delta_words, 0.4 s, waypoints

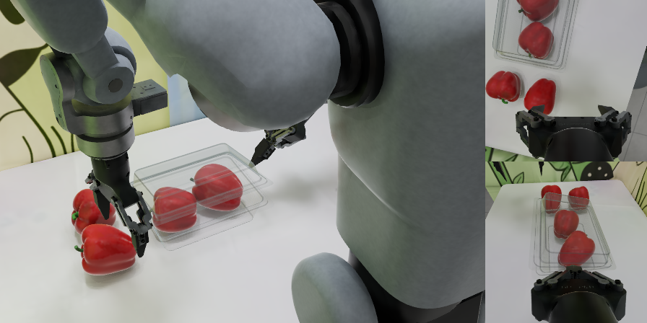R 17 666 825, -63 74 -24, -36 0 93, 0. L -180 629 602, 0 100 0, 63 0 -77, 101. Camera 761, 0 63 78, 100 0 0

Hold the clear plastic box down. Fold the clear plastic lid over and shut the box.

R right 3 down 8 near 2 tipaway 0 open 40 L up 6 tipaway 0 open 1
